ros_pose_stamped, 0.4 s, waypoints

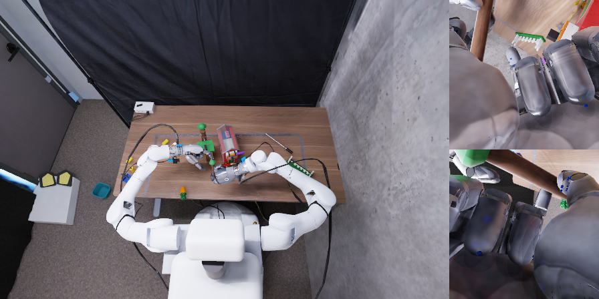R 369 45 247, 59 58 -56, 58 -79 -21, 12, tips -52 -152 231, -51 -172 231, -28 -145 135, -6 -146 132, 13 -153 122. L 401 86 284, -55 -50 -67, 80 -55 -25, 51, tips -75 137 219, -76 201 220, -37 152 123, -16 154 122, 3 162 113. Camera -103 -32 1455, 46 2 -89, 1 -100 -2
right_pose: {position: {x: 0.3692, y: 0.0453, z: 0.2468}, orientation: {x: -0.854, y: -0.228, z: -0.405, w: 0.233}}
right_gripper: {position: 0.0116}
right_thumb: {thumb_x: -0.0524, thumb_y: -0.1518, thumb_z: 0.2306}
right_index: {index_x: -0.0508, index_y: -0.1717, index_z: 0.2311}
right_middle: {middle_x: -0.0278, middle_y: -0.1451, middle_z: 0.1353}
right_ring: {ring_x: -0.0063, ring_y: -0.1464, ring_z: 0.1316}
right_little: {little_x: 0.0128, little_y: -0.1527, little_z: 0.1225}
left_pose: {position: {x: 0.4009, y: 0.0865, z: 0.2838}, orientation: {x: 0.785, y: 0.465, z: -0.400, w: 0.081}}
left_gripper: {position: 0.0512}
left_thumb: {thumb_x: -0.0754, thumb_y: 0.1370, thumb_z: 0.2191}
left_index: {index_x: -0.0763, index_y: 0.2008, index_z: 0.2201}
left_middle: {middle_x: -0.0366, middle_y: 0.1517, middle_z: 0.1232}
left_ring: {ring_x: -0.0158, ring_y: 0.1542, ring_z: 0.1216}
left_little: {little_x: 0.0033, little_y: 0.1617, little_z: 0.1134}

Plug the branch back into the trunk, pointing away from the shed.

right_pose: {position: {x: 0.3692, y: 0.0452, z: 0.2467}, orientation: {x: -0.854, y: -0.228, z: -0.405, w: 0.233}}
right_gripper: {position: 0.0000}
left_pose: {position: {x: 0.3972, y: 0.0809, z: 0.2812}, orientation: {x: 0.787, y: 0.465, z: -0.398, w: 0.082}}
left_gripper: {position: 0.0394}
left_thumb: {thumb_x: -0.0729, thumb_y: 0.1424, thumb_z: 0.2183}
left_index: {index_x: -0.0733, index_y: 0.1939, index_z: 0.2196}
left_ring: {ring_x: -0.0159, ring_y: 0.1543, ring_z: 0.1215}
